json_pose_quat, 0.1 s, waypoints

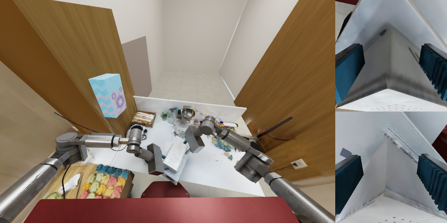R 352 -142 203, -6 28 -96, -98 -20 0, 57. L 259 0 194, 9 -46 -88, 98 20 -1, 58. Base. Camera 59 -2 854, 72 -2 -70, -1 -100 1
{"right": {"position": [0.352, -0.142, 0.203], "rotation": [0.090, -0.766, 0.626, 0.110], "gripper": 0.057}, "left": {"position": [0.259, 0.000, 0.194], "rotation": [0.186, 0.612, 0.752, -0.155], "gripper": 0.058}, "base": [0.000, 0.000, 0.000]}

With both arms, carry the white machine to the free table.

{"right": {"position": [0.352, -0.142, 0.202], "rotation": [0.093, -0.768, 0.624, 0.111], "gripper": 0.055}, "left": {"rotation": [0.190, 0.610, 0.753, -0.156], "gripper": 0.056}, "base": [0.000, 0.003, 0.039]}
